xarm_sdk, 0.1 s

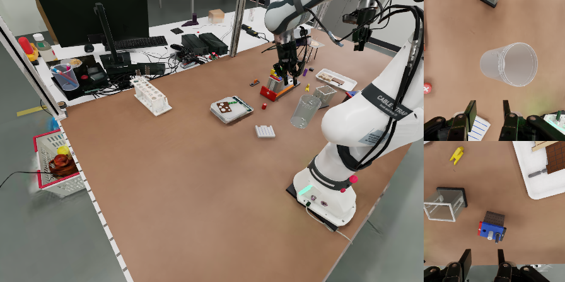R 290 -206 274, -41 26 -87, -28 -95 -15, 39. L 354 290 206, -46 -12 -88, -88 -6 47, 39. Camera 4 1103 672, 47 -47 -75, -64 -76 8
right.set_servo_cartesian([289.6, -206.5, 274.3, -170.2, 27.4, -12.0])
right.set_gripper_position(375)
left.set_servo_cartesian([354.0, 289.6, 206.0, 151.8, -4.6, -83.7])
left.set_gripper_position(376)

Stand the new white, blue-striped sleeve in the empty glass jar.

right.set_servo_cartesian([285.9, -209.0, 270.6, -169.2, 26.8, -12.9])
right.set_gripper_position(380)
left.set_servo_cartesian([373.5, 334.5, 200.9, 150.1, 6.1, -82.7])
left.set_gripper_position(379)
